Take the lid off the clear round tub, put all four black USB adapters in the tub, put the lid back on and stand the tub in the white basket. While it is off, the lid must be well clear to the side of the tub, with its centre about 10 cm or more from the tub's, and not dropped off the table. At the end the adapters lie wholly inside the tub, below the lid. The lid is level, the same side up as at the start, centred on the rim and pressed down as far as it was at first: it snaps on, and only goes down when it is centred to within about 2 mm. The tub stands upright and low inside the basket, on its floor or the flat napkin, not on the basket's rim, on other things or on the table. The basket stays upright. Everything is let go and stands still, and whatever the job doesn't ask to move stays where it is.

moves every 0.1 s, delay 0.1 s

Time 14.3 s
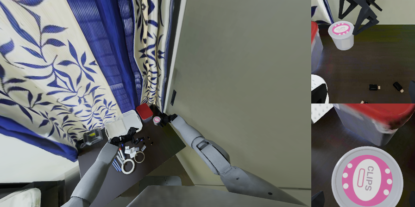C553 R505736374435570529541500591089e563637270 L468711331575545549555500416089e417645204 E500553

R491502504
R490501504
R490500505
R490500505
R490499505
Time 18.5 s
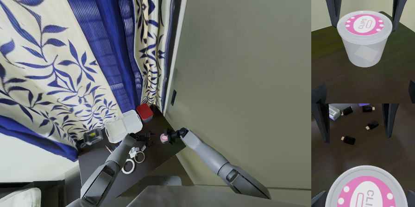C553 R518734328429570504505499600083e597647237 L499739326593537504504500400089e441648242 E500553

R502507496500499500500 L507504499500503500500
R501506495 L507503501
R500503497 L505501501
L502500500
hold
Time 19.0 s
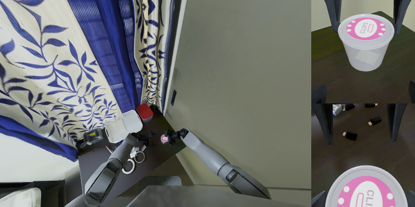C553 R519736327429570504505499600083e597647237 L501740326593537502502500400089e444648245 E500553

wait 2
L515505500
L529509500
L531506501
L531502502
L525502504
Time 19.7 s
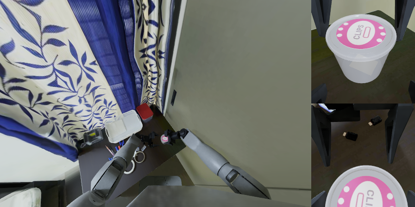C553 R519736327429570504505499600083e597647237 L511743325593537500500500400089e450648247 E500553

L519504503
L515503502
L514502501
L513501502
L511500502
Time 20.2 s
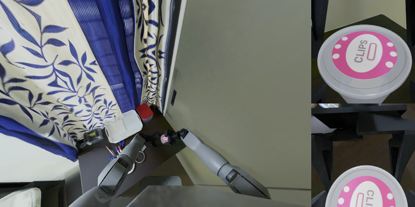C553 R519736327429570504505499600083e597647237 L518745326593537501501500400089e456647250 E500553

L510500502
L509500502
L509500501
L509500502
L507500501
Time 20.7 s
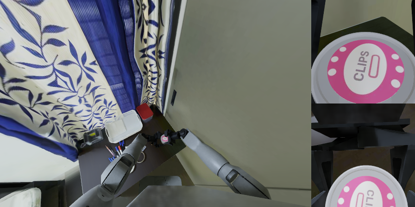C553 R519736327429570504505499600083e597647237 L522745326593537501501500400089e458647251 E500553

L504499501500501500471
L501499501500501500471
L501499502500500500484
L501499501500500499490
L501499501500500499490
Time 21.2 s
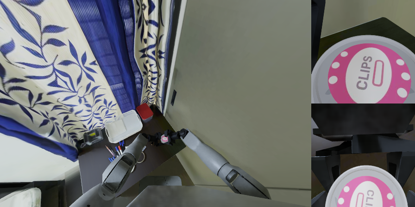C553 R518736326429570504504499600083e597647237 L522746326593537501501500400071e459646252 E500553

L501499501500500500490
L501499500
hold
hold
hold
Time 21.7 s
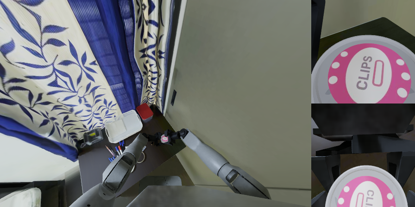C553 R518736327429570504505499600083e598647237 L522745326593537500500500400071e459646253 E500553

R500494500
R500487500
R499481499
R498479498 L499503499
R496484497 L498504500
R497492498 L498502500
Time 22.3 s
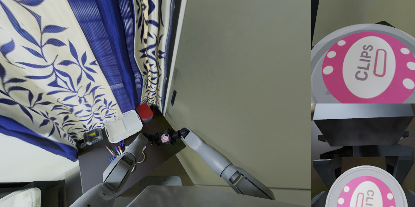C553 R519730327429571504505498600083e600647236 L523745327593537501501500400071e459646253 E500553

R499498499
hold
hold
hold
L500499501501500500519
L500500500500500500519
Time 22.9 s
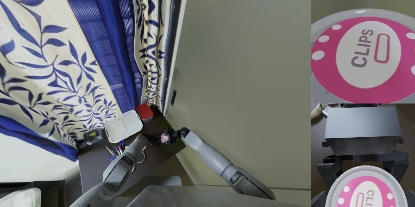C553 R519729327429570504504499600083e600646235 L523745327593537501501500400075e459646253 E500553

L499500499500500500515
L500500500
hold
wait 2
R508498497500503500500 L487494500500500501500
R516496494500506500500 L473488500499499502500
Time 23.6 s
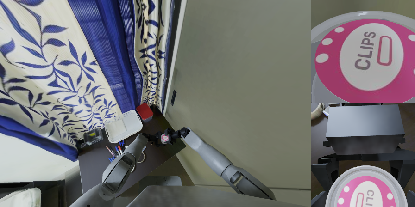C553 R518729326429570504505499600083e602646234 L523744327593537500500500400089e456647250 E500553

R519498492500507500500 L465489499499498503500
R523500492499506499500 L459492498498497506500
R522499492499506499500 L462490497497496509500
R513497496501504500500 L477492498499498506500
R512499497501507499500 L479493500499496509500
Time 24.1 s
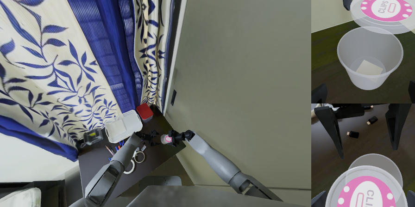C553 R527727323429570511516500599083e607646226 L507738327589546504505497400089e442649239 E500553

R512498497500511499500 L477493503496493514500
R512498493500512500500 L474487504497492515500
R515500490500512500500 L469490503496492516500
R517500491499512500500 L469495502496491517500
R517499491499513500500 L473497503496491517500
